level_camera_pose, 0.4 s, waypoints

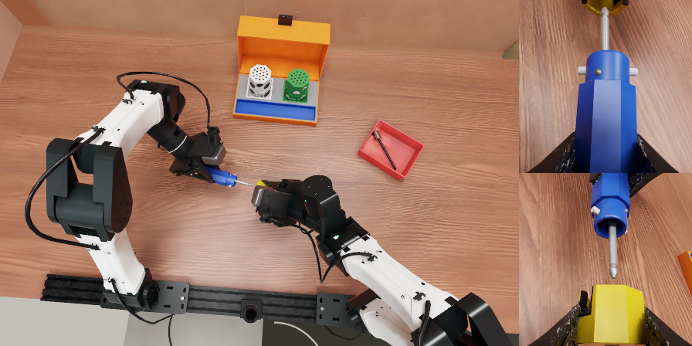R 19 718 197, -68 53 51, 25 -48 84, 37. L -106 721 237, 60 69 -40, -31 -26 -92, 32. Camera 814, 1 95 32, 100 -1 0
R505680299432553551525452584037 L474680309560569460469474408032

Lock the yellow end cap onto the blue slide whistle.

R499680301433552553527451583033 L474680309560569460470474408000
